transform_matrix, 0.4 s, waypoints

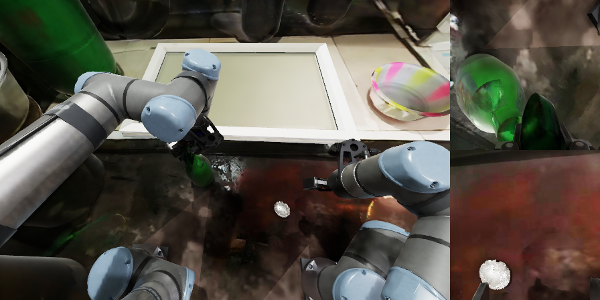R 260 -264 200, 18 2 -98, -5 -100 -3, 88. L 334 170 244, -17 31 -94, -68 65 34, 34. Camera 74 0 754, 49 7 -87, 7 -100 -4
right matrix: 0.982 -0.047 0.183 0.260 -0.052 -0.998 0.021 -0.264 0.181 -0.030 -0.983 0.200; gripper: 0.088
left matrix: -0.713 -0.680 -0.170 0.334 -0.694 0.651 0.305 0.170 -0.097 0.335 -0.937 0.244; gripper: 0.034

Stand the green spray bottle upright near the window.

right matrix: 0.984 0.002 0.176 0.215 0.001 -1.000 0.004 -0.180 0.176 -0.003 -0.984 0.112
left gripper: 0.000
